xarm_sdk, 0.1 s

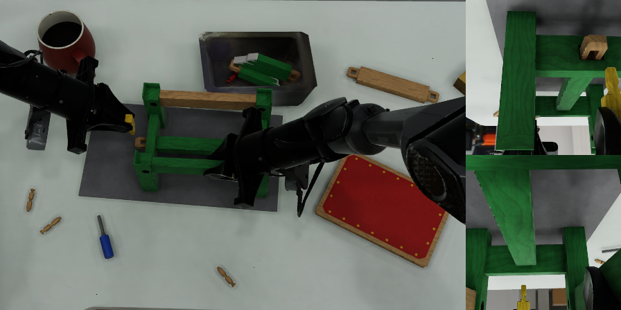R 336 57 88, 5 68 -73, -100 7 -1, 14. L 402 196 104, 0 -69 -72, 100 -1 1, 13. Camera -23 23 955, 40 1 -92, 2 -100 0
right.set_servo_cartesian([336.1, 57.0, 87.6, -179.5, 43.3, -93.6])
right.set_gripper_position(123)
left.set_servo_cartesian([401.6, 196.0, 104.4, 179.6, 43.8, 89.1])
left.set_gripper_position(109)

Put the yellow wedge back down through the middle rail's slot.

right.set_servo_cartesian([334.2, 51.9, 81.7, -180.2, 42.8, -94.2])
right.set_gripper_position(0)
left.set_servo_cartesian([398.8, 186.3, 103.4, 180.3, 45.3, 88.6])
left.set_gripper_position(0)
